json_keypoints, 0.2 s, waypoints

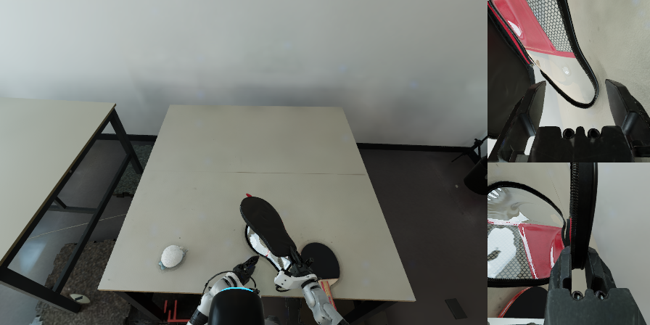R 285 -171 166, 93 32 -15, 28 -38 88, 14. L 278 -46 66, 67 -69 -29, -22 20 -96, 64. Camera -73 -16 1034, 67 1 -74, 1 -100 -1
{"right": {"points": [173.0, -209.7, 183.8, 280.4, -164.4, 150.5, 289.8, -177.5, 180.5]}, "left": {"points": [198.4, 36.1, 100.9, 269.1, -37.8, 25.4, 287.5, -54.4, 105.8]}}

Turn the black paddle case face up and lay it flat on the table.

{"right": {"points": [175.8, -211.7, 188.7, 285.9, -169.3, 164.2, 291.1, -177.5, 181.7]}, "left": {"points": [199.0, 23.2, 101.9, 269.7, -52.5, 28.1, 286.3, -69.0, 109.3]}}
